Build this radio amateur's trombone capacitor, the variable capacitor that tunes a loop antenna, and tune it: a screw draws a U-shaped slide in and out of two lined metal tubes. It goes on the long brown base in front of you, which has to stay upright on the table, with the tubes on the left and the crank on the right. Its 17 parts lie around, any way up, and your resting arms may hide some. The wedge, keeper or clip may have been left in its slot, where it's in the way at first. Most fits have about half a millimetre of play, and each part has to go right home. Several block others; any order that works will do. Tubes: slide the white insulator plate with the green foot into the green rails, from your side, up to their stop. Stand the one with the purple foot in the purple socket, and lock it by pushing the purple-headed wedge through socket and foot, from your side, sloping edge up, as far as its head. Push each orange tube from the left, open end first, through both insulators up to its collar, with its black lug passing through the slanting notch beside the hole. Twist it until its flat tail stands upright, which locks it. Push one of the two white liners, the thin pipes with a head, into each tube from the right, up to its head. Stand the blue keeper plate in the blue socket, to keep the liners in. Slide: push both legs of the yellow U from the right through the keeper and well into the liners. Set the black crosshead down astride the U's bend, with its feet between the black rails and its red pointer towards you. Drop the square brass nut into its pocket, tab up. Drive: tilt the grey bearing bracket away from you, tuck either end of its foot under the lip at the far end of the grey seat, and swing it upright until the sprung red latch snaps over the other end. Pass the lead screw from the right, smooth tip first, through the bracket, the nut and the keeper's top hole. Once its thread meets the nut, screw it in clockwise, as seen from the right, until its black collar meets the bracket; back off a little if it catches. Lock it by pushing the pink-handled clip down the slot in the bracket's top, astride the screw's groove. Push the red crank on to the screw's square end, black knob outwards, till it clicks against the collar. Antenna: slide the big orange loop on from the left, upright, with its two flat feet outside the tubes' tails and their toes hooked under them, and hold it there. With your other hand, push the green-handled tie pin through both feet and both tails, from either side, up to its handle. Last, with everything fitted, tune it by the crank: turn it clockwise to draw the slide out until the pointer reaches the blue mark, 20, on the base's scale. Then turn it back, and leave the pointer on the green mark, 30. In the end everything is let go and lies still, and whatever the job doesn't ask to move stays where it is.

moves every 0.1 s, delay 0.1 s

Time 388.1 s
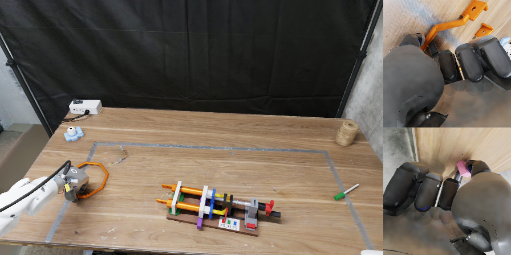C542 R675704344522584550408501539010e592652239 L398707386466594503508499600012e394619269

R498502500500500501493 L500501500500500500495
R498502500500500500493 L500501500500500500495
R498502500500500500493
R498502500
R498502500
R498502500 L500501500500500500494
R499502500 L500501499500500500494
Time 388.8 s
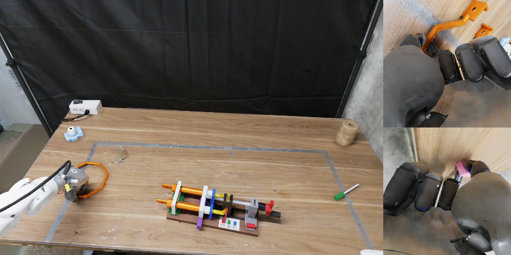C542 R675704344522584550408501539010e592652239 L398707386466594504507499600009e394619269

L500501499500500500494
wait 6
R498486500 L501486500
R497472500500499500493 L501471500
R492464505503493497493 L507463500500501495494
R488465508505488493493 L512464499500502491494
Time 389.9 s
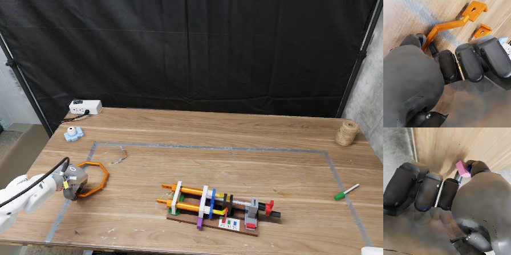C542 R673699345520584551407500537009e593651237 L399701385468595502507500600008e393617268

R481474508505484491493 L518473495499502486494
R475479510505482491493 L522478494499501483494e501504495
R471482511505480491493 L525482494498501480494e503508497
R470482511506479490493 L528482494499500477494
R471483511506479489493 L528480496499500476494
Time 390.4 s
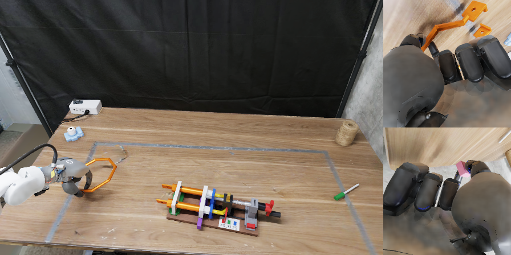C542 R660685352514574566401514506009e599642223 L413690380501600498510502599008e392616266

R471485510505479490493 L528481495499500476494
R471484511505479490493 L529483495499501477494
R471483511506479489493 L530484494498501477494
R471483512506479490494 L530484494498501476494
R472483512506479490494 L530484494499501476494
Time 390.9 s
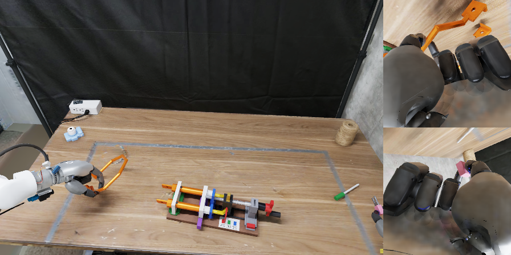C542 R645677359500565576409532473009e607633219 L429682375542590492513503599008e395621267

R473482513506479489494 L531484494499501476494
R474481513507480489494 L532484494498501476494
R473481512507480489494 L532484494498501476494
R472482512506480489494 L532484494498501476494
R470484511506481489494 L533485493498501476494
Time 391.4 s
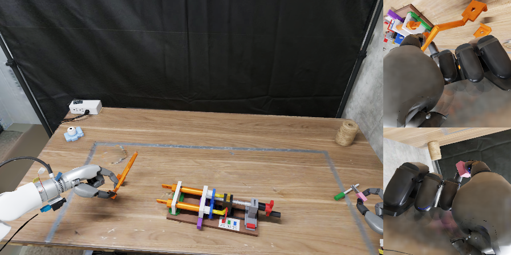C542 R631669365483558580431551448009e617628224 L445675370575564486516503599008e400629268

R470484509506481488494 L533485493499501476494
R466486507506480487494 L531487494499501478494
R465486506506480486494 L528488495499501481494
R462488503505481486494 L529496495499501485494
R461489501505482486494e508498516 L531504495500500488494
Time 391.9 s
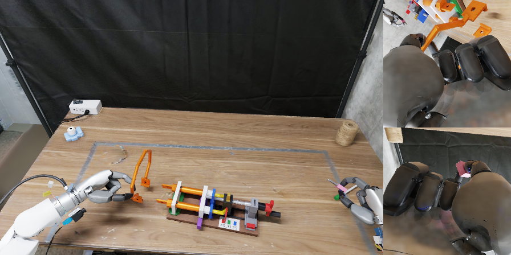C542 R615664367471557577461567436009e625625233 L458670366592536482518502598008e406638268

R459491499505482485494e505500514 L520504498500500493494
R461489499506482485494 L506499501
R461488499506482485494 L498495504
R459488498506482485494 L498495503
R457490497506482484494e507495516 L498496503
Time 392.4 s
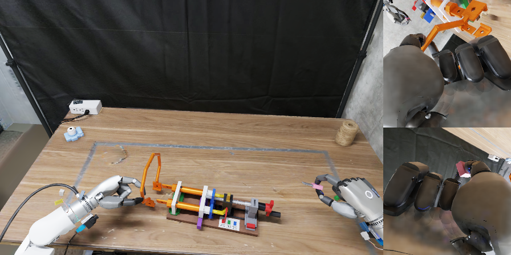C542 R594661366463561570505576436009e629622242 L465672364594528481519502598008e411642268

R456490496506481484494e506496517 L498496503
R458488498506482485494 L498496503
R459488499506483484494 L499495503
R460492497505483482494 L499495502
R462494497506484480494 L499496502
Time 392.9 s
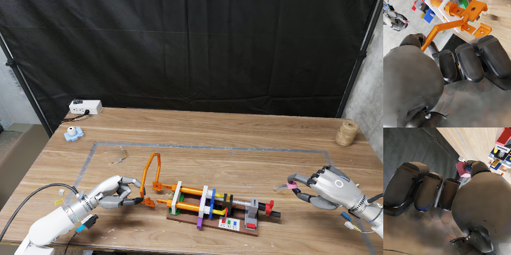C542 R576659365462567564541574447009e633618249 L465672364594528481519502598008e411642268

R469495498507487479494 L498496502
R473496498507489479494 L498496503
R480496499507491480494 L498496503
R483496501507493481494e502497508 L499496502
R486498501507494481494e500501506 L499496502
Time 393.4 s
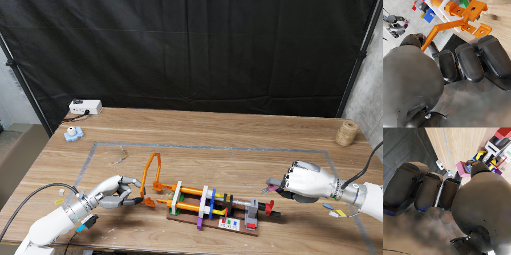C542 R563661365478574564576554464009e637610257 L465672364594528481519501598008e411642268

R486497501508494481494 L498496503
R488497502508495480494 L498496502
R490499501508496479494 L498496502
R491500501509496479494e500500510 L498496503
R491501501509496479494e499504512 L498496503
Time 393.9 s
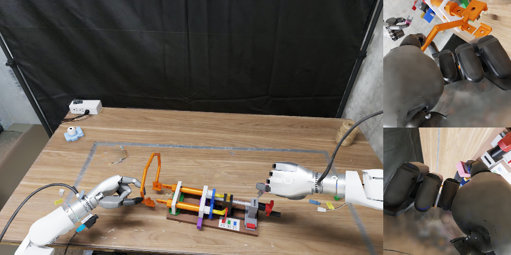C542 R559662366500571571593526474009e638608261 L465672364594528481519501598008e411642268

R489500501507496482494 L499496502
R490500500507496484494 L499496502
R493502500506497485494e498504515 L498496503
R493504499505497486494e495513514 L498497503
R491513500506497486494 L498497502
